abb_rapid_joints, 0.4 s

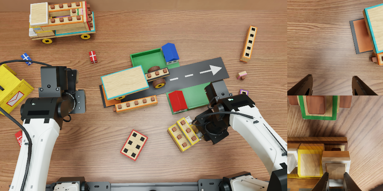R joints 14 82 47 -59 -13 72, 184 -166 67, -12 21 -97, -86 -51 0, 18. L joints 1 71 58 -53 0 0, 285 250 169, 42 0 -91, 1 -100 1, 46. Camera 31 40 899, 34 -1 -94, -2 -100 0
T_ROB_R: MoveAbsJ [13.6,82.4,46.6,-59.4,-13.5,72.1], vmax, fine, tool0;
T_ROB_R: g_MoveTo 17.6;
T_ROB_L: MoveAbsJ [0.7,71.3,58.0,-52.6,0.2,-0.1], vmax, fine, tool0;
T_ROB_L: g_MoveTo 46.1;

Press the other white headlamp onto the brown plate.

T_ROB_R: MoveAbsJ [13.8,83.0,46.4,-59.0,-13.6,72.4], vmax, fine, tool0;
T_ROB_R: g_MoveTo 0.0;
T_ROB_L: g_MoveTo 47.0;
